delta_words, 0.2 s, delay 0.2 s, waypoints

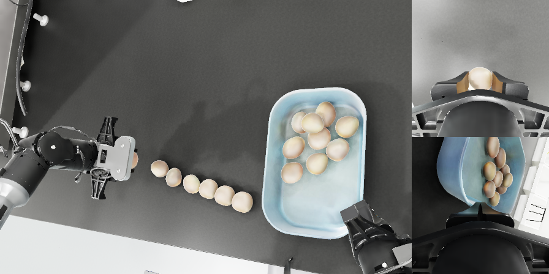R -106 623 49, -31 57 76, -24 -82 52, 0. L -568 624 176, -1 99 12, 24 -11 96, 37. Camera 693, -50 83 26, 86 52 0

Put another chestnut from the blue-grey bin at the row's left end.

R right 2 down 6 near 3 tipnear 2 tipright 1 L left 7 down 31 tipnear 6 cw 3 tipright 1 close 21
